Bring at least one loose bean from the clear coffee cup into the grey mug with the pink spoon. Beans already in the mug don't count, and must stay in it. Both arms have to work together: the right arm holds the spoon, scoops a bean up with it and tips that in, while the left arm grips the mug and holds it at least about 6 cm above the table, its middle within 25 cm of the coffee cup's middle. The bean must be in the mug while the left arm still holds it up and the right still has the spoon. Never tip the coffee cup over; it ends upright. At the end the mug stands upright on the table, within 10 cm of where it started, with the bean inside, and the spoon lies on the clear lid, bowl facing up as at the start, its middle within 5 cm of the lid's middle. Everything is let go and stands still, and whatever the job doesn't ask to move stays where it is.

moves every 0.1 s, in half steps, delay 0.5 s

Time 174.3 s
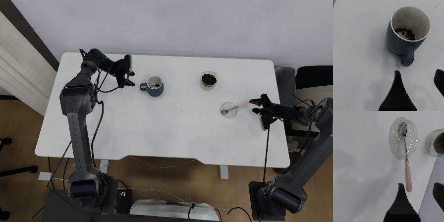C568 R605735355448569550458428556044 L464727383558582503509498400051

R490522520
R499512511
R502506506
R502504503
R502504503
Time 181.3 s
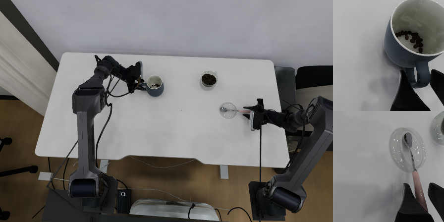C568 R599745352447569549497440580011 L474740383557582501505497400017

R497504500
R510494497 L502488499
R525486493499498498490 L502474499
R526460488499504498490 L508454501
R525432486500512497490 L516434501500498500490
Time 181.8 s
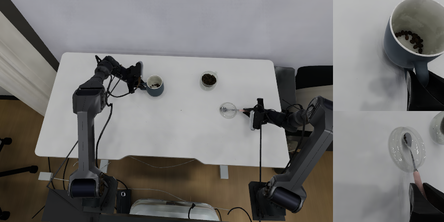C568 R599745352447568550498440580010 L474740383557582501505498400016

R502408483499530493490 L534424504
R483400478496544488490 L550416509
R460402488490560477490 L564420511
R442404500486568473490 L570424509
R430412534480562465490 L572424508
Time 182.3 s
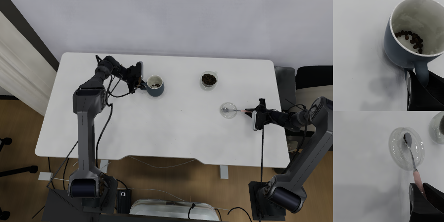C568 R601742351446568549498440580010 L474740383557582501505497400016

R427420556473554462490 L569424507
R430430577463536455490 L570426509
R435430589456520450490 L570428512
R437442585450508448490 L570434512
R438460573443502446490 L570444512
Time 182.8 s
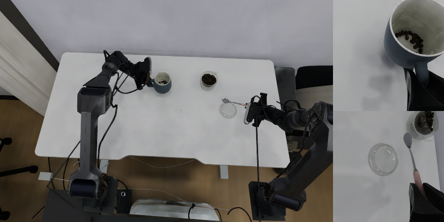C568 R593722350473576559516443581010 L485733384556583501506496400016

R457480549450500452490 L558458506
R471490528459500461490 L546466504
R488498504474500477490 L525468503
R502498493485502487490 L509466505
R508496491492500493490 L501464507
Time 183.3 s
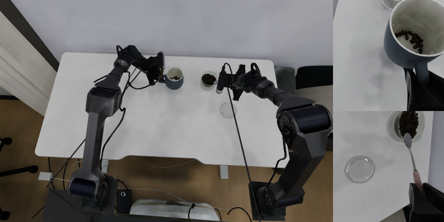C568 R576707370510590542514457589010 L500725386556583501506498400016

R508492494 L497464510
R506492495 L497464510
R506492495 L498468507
R505492496 L498474507
R503494498 L498480507
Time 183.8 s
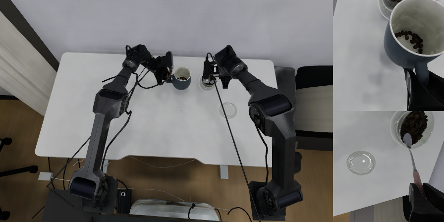C568 R570707376527593524507473596010 L507725385556583500506496400016

R503494500 L498490504
R501494502
R501494502
R500496500
hold
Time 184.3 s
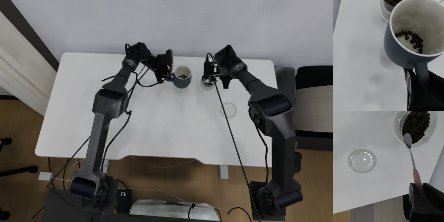C568 R571706375529593522506475597010 L508721386556583501505497400016

hold
hold
hold
hold
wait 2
R502502509499502498490
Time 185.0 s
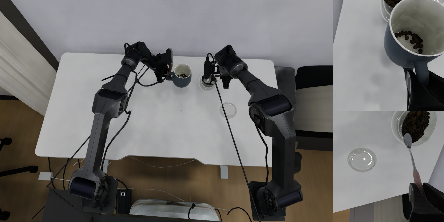C568 R571706376529593523506475597010 L507721386557582501505497400016

R502500516496502498490
R499510518
R497524515495500496490
R496536508
R496538505496498501490
R495536504502496506490
R494532505507496509490
R497534502515498519490
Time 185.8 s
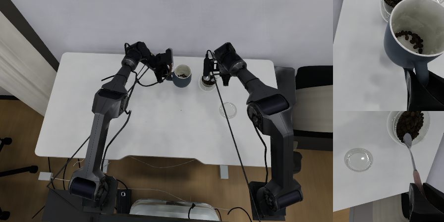C568 R570705378530593523506474596010 L507721386556583501505497400016

R501530502520502525490
R503528500526504533490
R503528500530506535490
R501532502532504538490
R501534502533504540490
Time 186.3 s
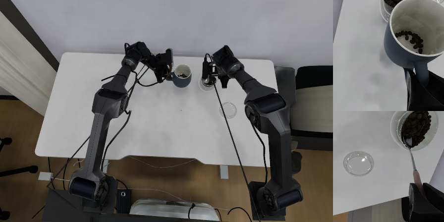C568 R570711378528593523504475597010 L507721386556583501505497400016

R501534502535504541490
R503534500536504543490
R502534499537504545490
R503532498536506543490
R503520498533506540490
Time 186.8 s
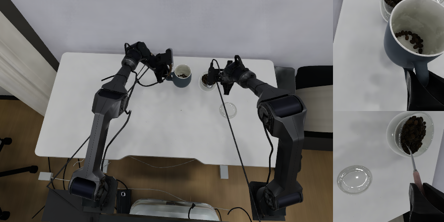C568 R572717377510592539511460591010 L507721386556583501505497400016

R503512498531506537490
R499484498523506530490
R494458499516506521490
R480428500510504513490
R468404502509504508490
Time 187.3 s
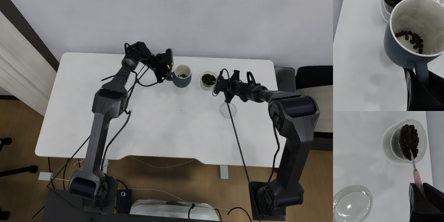C568 R573724376487580559525445580010 L507721386556583501505497400016

R450402498505502506490
R435410492
R423424492497498502490
R415428498498496501490
R408448503500492503490
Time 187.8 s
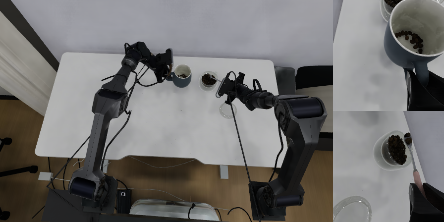C568 R572718375479569569536440571010 L507721386556583501505497400016

R405470505501490504490
R422490504499490506490
R438502505499492506490
R465510504
R484512505
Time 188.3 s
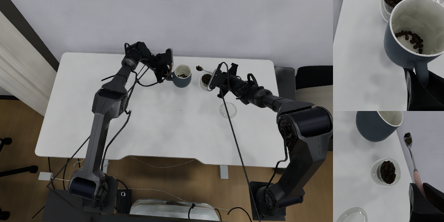C568 R557701374476568569533439572010 L507721386556583501505497400016

R494508505
R495506506
R495504506
R498504507
R498504504
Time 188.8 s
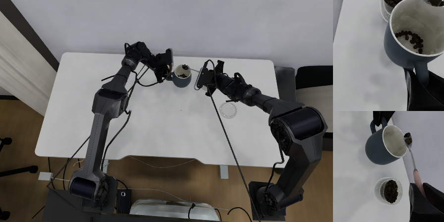C568 R544698374470568568529439574010 L507721386556583501505497400016

R498504501
R498502501
hold
hold
hold
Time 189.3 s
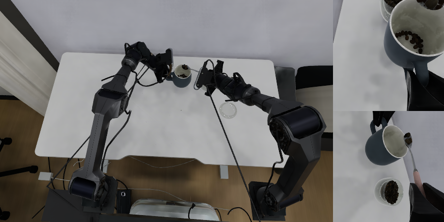C568 R544699374470568567530440574010 L507721386556583501505497400016

R499496506504494492490
R502496509509486485490
R504496515518474474490
R506496518525464463490
R506494524532458460490
R505492526538456461490
R504492525542456463490
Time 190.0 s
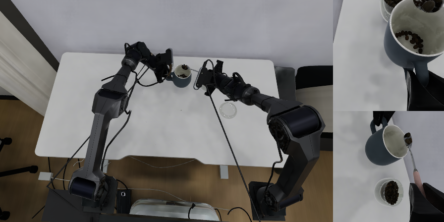C568 R544698375470567568527438574010 L507721386556583501505497400016

R503494520543456464490
R504498515544460466490
R502504509544462466490
R501506504536468472490
R501506502530476480490
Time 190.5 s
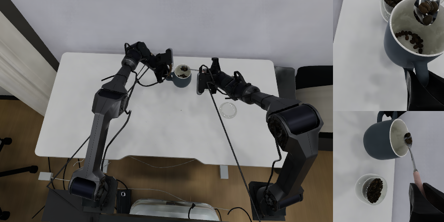C568 R544698380467561572488422561010 L507721386556583501505497400016

R504504499517488489490
R505504496508494494490
R504504495
R505506494
R505506494
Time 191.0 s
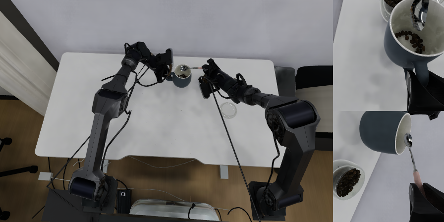C568 R544697383459549577460414533010 L507721386556583501505497400016

R504506495
R505504496
hold
hold
hold
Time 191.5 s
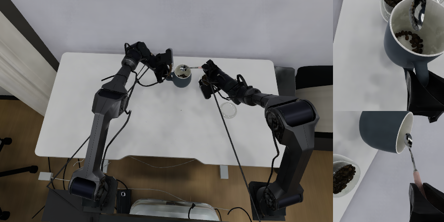C568 R544697383458546578455414526010 L507721386556583501505497400016

hold
hold
R509490493492508506490
R521480484483516513490
R551484461470532526490 L484504499
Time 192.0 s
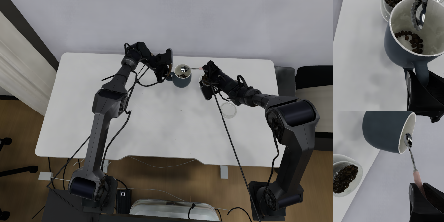C568 R544698383458546578456415527010 L507721386556583501505497400016

R576492441459544535490 L466506499
R600510420455552540490 L444516496500502500490
R614522409453556541490 L426522496
R624542406460550536490 L419530497
R631558408463542531490 L418534495500500500490
R628584423468518525490 L420534499
R618600436473498521490 L422534500504500499490
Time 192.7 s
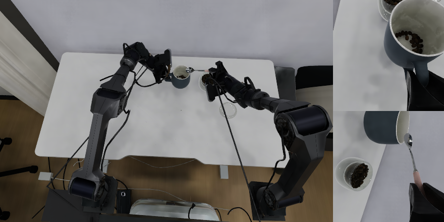C568 R552695376464553577474415546010 L505721385557582499505496400016

R606612453478480520490 L428536498
R598622460480470520490 L433540499
R583614473485466519490 L446542496
R573600486491464517490 L455548492
R554580494493470513490 L471556485
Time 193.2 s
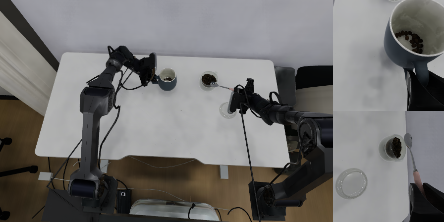C568 R579706358473566570508429570010 L488727384557582500506496400016

R538566496496474511490 L482560481493504501490
R519540498498484507490 L495554481493504501490
R507520499498492504490 L501548484494502499490
R501506502 L501532492
R500504503 L502522493
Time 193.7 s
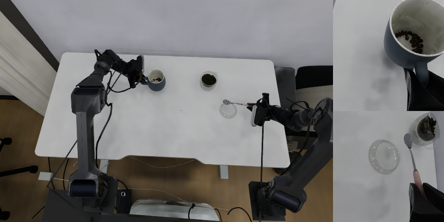C568 R599730351453569555502438579010 L475732386557582504506500400016

R500504503 L503516490
R501504502 L503516490
L501516489
L501516489
L503514490
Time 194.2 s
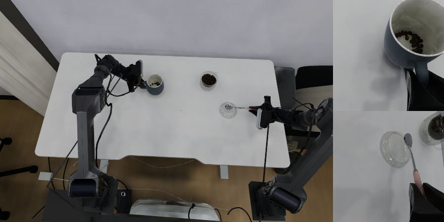C568 R602736351445567550498439579010 L474739384557582503506499400016

L501508492
L501504494
L502502496
hold
hold
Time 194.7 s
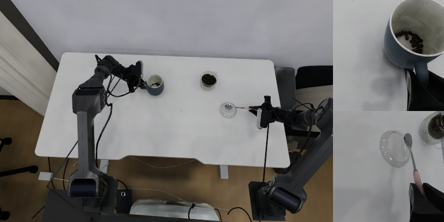C568 R603736351445567550498440580010 L474740384557582502506499400016

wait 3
R503516500 L500500497498502501536
R504532499500496500490 L500500497498502501536
R498540501 L500500500500500500528
R490538503 L497506500501500502508
R484528505 L489488499
R479520509 L479470499
R483512508 L466440499
R492506506 L455418497
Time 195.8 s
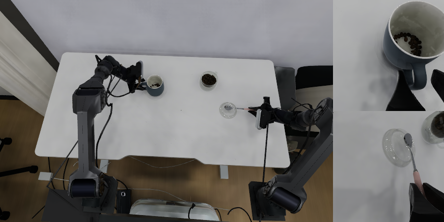C568 R603740351445568549498441580010 L474739383558581501505498400050

R498502504 L452426494
L455442492
L470472490495500504500
L483492491495500504500
L488504494
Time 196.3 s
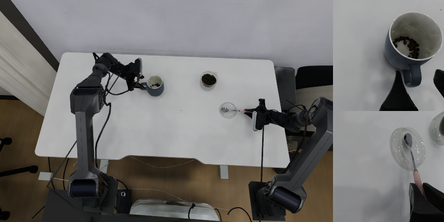C568 R599745351444567548497440580010 L472730384559581503505500400050

L490506497
L490504497
L490504497
L492504499
L494502499
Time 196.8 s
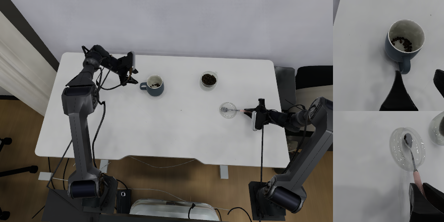C568 R600745351444567549497440580010 L468722384559581502505499400050

hold
hold
R500500500500502500530
R500500500500502500530
R500502500500502500523
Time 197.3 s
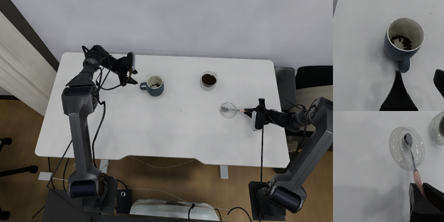C568 R600745352444567549497440580010 L467723383558581501505498400050

R499502496500500500505
R499502496
R498502497
R496502495
R505486486
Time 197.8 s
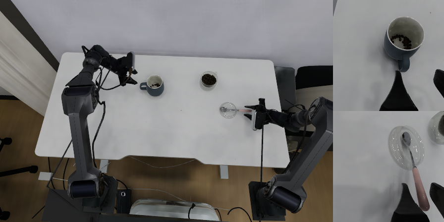C568 R600744352445567550498439579038 L467723383558582501505498400050

R513472475
R527444459
R541422448
R537424453
R529436462
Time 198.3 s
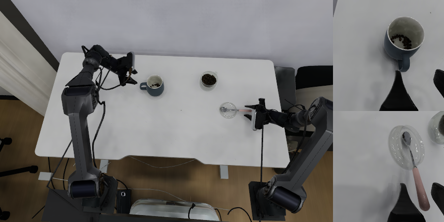C568 R600745352445567550497439579039 L467723383558582501505498400050

R514460479
R505474491
R500484497
R500486500
R501486502
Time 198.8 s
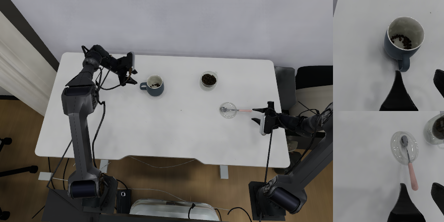C568 R606734342446568549497440580039 L467723383558582501505498400050

R501486502
R501490502
R500494500
hold
hold
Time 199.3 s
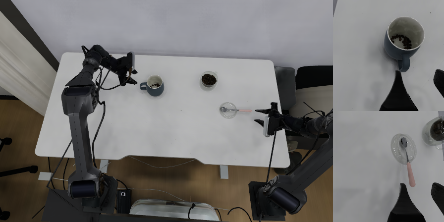C568 R607732341445568549497440580039 L467723383558582501505498400050

hold
hold
hold
hold
hold
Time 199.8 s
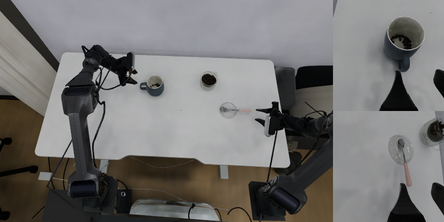C568 R607731341445567550497439579039 L467723383558582501505498400050

hold
hold
hold
hold
hold
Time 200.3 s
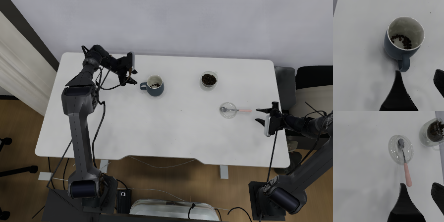C568 R607731341445567550497439579039 L467723383558582501505498400050

hold
hold
hold
hold
hold
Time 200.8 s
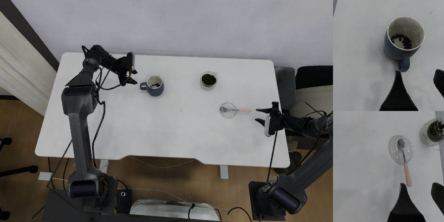C568 R607731341445567550497439579039 L467723383558582501505498400050

done
